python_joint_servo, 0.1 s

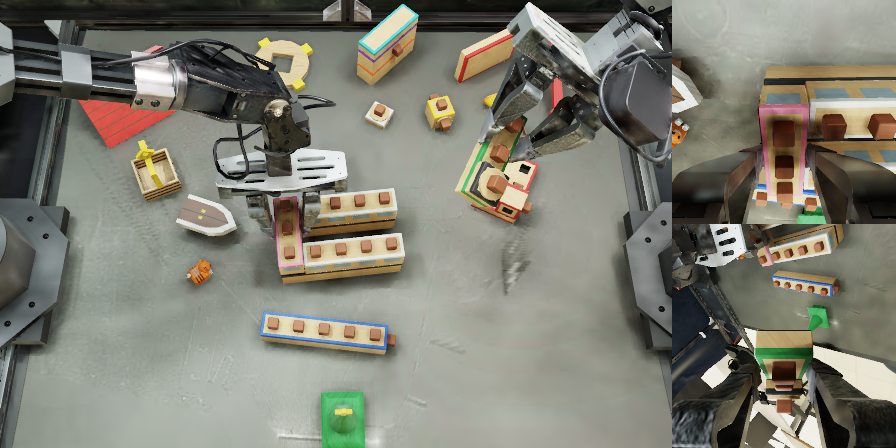R joints -26 -25 22 35 70 -111, 37 -141 307, -35 59 -73, -28 -81 -52, 31. L joints 14 16 14 -15 64 -72, 45 76 67, -26 -3 -97, 11 -99 1, 31. Camera -267 12 839, 38 0 -92, 1 -100 0
right.servo_j([-0.456, -0.434, 0.383, 0.615, 1.227, -1.932])
right.gripper.move(0.031)
left.servo_j([0.245, 0.281, 0.244, -0.269, 1.109, -1.255])
left.gripper.move(0.031)

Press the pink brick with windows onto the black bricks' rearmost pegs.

right.gripper.move(0.000)
left.servo_j([0.247, 0.295, 0.257, -0.261, 1.102, -1.252])
left.gripper.move(0.000)
